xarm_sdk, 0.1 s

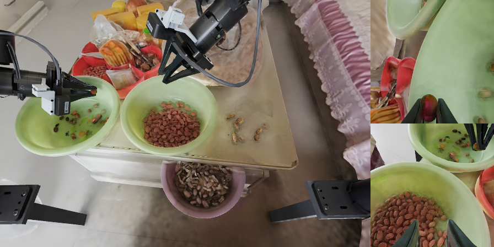R 235 14 157, -29 71 -64, 91 41 5, 25. L 256 216 83, 29 -82 -50, -56 28 -78, 14. Camera -68 -20 437, 53 -2 -85, -2 -100 1
right.set_servo_cartesian([234.8, 13.8, 157.4, 175.5, -50.1, 117.8])
right.set_gripper_position(218)
left.set_servo_cartesian([256.4, 215.8, 83.0, -122.6, -21.8, -147.1])
left.set_gripper_position(122)

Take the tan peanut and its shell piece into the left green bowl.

right.set_servo_cartesian([223.4, -31.1, 167.1, 174.5, -41.7, 121.3])
right.set_gripper_position(207)
left.set_servo_cartesian([240.5, 222.7, 53.1, -133.8, -23.7, -142.6])
left.set_gripper_position(103)
